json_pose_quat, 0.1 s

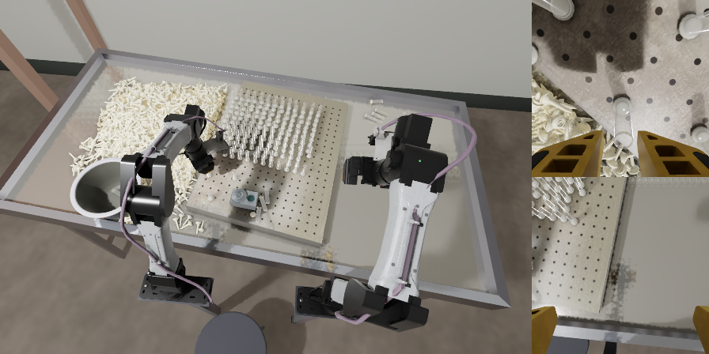R 272 -272 351, 45 0 -89, 1 -100 1, 94. L 396 206 121, 9 -12 -99, -81 -58 0, 21. Camera -103 -25 958, 49 2 -87, 8 -100 2
{"right": {"position": [0.272, -0.272, 0.351], "rotation": [0.003, 0.973, 0.005, 0.229], "gripper": 0.094}, "left": {"position": [0.396, 0.206, 0.121], "rotation": [0.033, 0.887, -0.455, 0.068], "gripper": 0.021}}

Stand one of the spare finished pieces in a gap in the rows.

{"right": {"rotation": [0.003, 0.973, 0.005, 0.230]}, "left": {"position": [0.393, 0.206, 0.118], "rotation": [0.035, 0.888, -0.455, 0.064], "gripper": 0.022}}
